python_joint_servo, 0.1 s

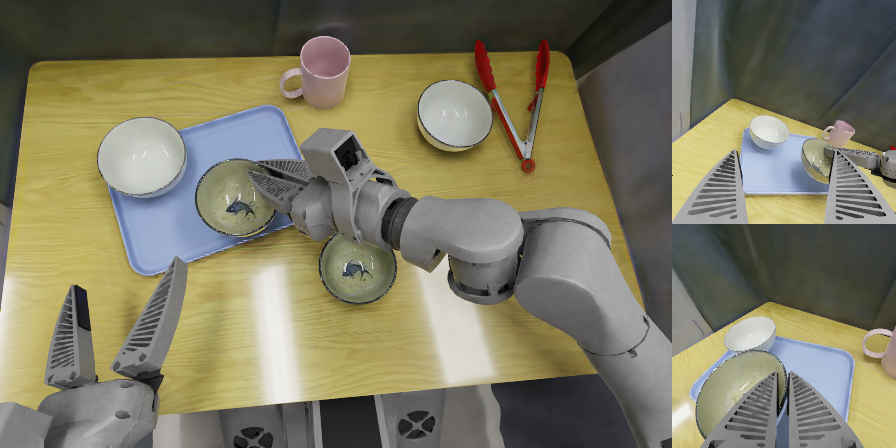R joints -55 -27 -33 -123 55 -60 -13, 515 117 97, 51 66 -56, 70 -69 -18, 12. L joints 141 -17 -9 -168 -18 32 -11, 355 255 179, 93 -1 -37, 12 -94 32, 119. Camera 273 63 640, 28 -9 -96, -8 -99 7
right.servo_j([-0.952, -0.479, -0.569, -2.144, 0.957, -1.049, -0.221])
right.gripper.move(0.012)
left.servo_j([2.461, -0.303, -0.160, -2.928, -0.307, 0.557, -0.191])
left.gripper.move(0.119)

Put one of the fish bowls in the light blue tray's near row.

right.servo_j([-0.895, -0.437, -0.639, -2.103, 0.931, -1.045, -0.204])
right.gripper.move(0.000)
